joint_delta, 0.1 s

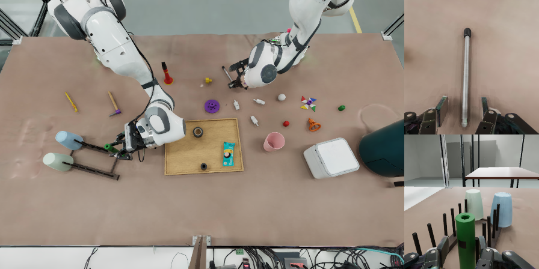R joints 37 49 -2 -86 -61 86 142, 605 -387 122, 20 -94 -27, -98 -21 0, 42. L joints -10 17 -37 -149 -38 148 142, 187 193 15, -46 -23 -86, -46 89 0, 46. Camera 829 28 933, -34 -2 -94, 0 100 -2

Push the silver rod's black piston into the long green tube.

R499501501491499503503499 L502499499499500499502499
